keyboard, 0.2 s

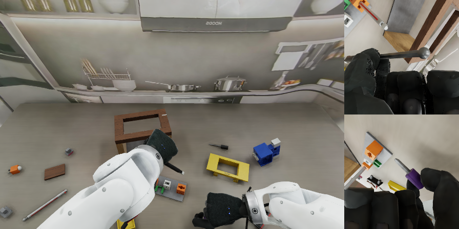R 109 636 212, -22 97 -7, 94 19 -28, 12, tips -14 -137 174, -15 -162 174, -15 -132 119, 0 -126 108, 13 -127 98. L -16 506 330, 11 99 7, 22 -10 97, 2, tips -1 149 182, -3 159 174, -9 142 118, 2 139 106, 16 129 87. Camera 694, 1 69 72, 100 -1 0

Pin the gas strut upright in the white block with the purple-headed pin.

R> a24 f4 w10 i2 e1 j2 x5 L> f6 w2 k1 q2 j7 x2
